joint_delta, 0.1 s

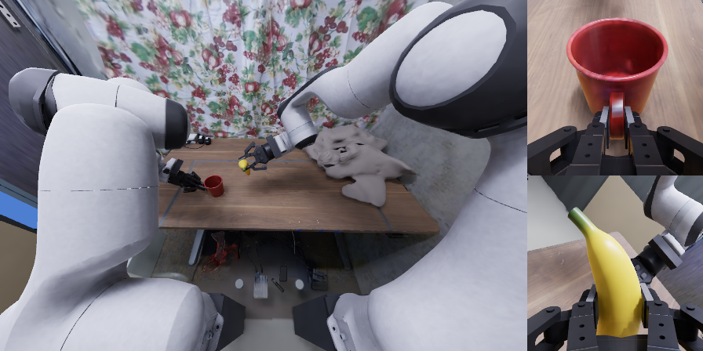R joints 2 25 17 -116 72 111 135, 492 124 216, -26 90 -35, 62 44 66, 32. L joints -1 46 35 -109 -67 90 115, 501 355 49, 2 -82 -57, -100 -3 0, 12. Camera 9 33 641, 70 1 -72, 1 -100 0

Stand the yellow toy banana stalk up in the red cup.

R499505527484627531546469 L500500500500500500500489
